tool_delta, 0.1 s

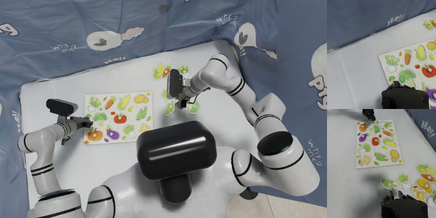R 63 879 280, -27 96 1, 3 0 100, 22. L -328 918 209, 12 91 41, 96 0 -27, 3. Camera 950, 0 96 27, 100 0 0

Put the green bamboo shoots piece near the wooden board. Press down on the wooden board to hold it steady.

R508496510502496494499 L500500500500500500499
